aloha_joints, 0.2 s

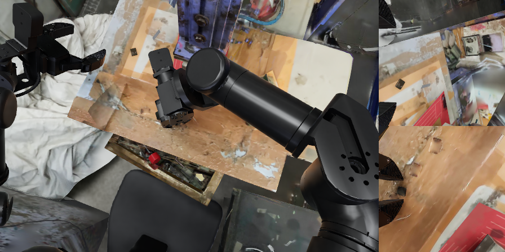R joints -87 -10 102 -80 -153 54 -64, 365 46 32, -1 0 -100, 62 -79 -1, 30. L joints 3 24 19 -137 7 77 -34, 473 327 120, 77 -24 -60, -30 -96 0, 105. Camera 227 -41 760, 18 6 -98, 36 -93 1
[0.044, 0.416, 0.324, -2.399, 0.119, 1.344, -0.597, 1.00, -1.514, -0.168, 1.778, -1.390, -2.670, 0.938, -1.118, 0.28]

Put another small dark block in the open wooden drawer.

[0.044, 0.416, 0.324, -2.399, 0.119, 1.344, -0.597, 1.00, -1.514, -0.169, 1.775, -1.388, -2.669, 0.941, -1.123, 0.27]
